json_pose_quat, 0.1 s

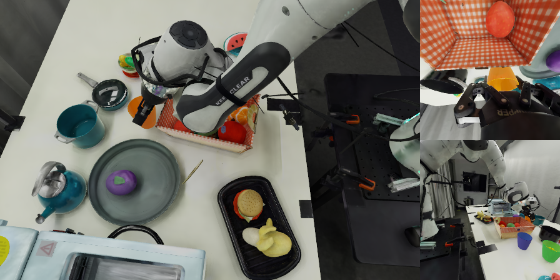R 769 -69 86, 46 -7 -88, 24 97 4, 76. Camera 551 354 739, 3 -46 -89, -100 -6 0
{"arm": {"position": [0.769, -0.069, 0.086], "rotation": [0.241, 0.122, 0.963, -0.007], "gripper": 0.076}}

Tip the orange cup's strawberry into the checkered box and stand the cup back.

{"arm": {"position": [0.771, -0.071, 0.119], "rotation": [0.173, 0.210, 0.962, 0.040], "gripper": 0.036}}
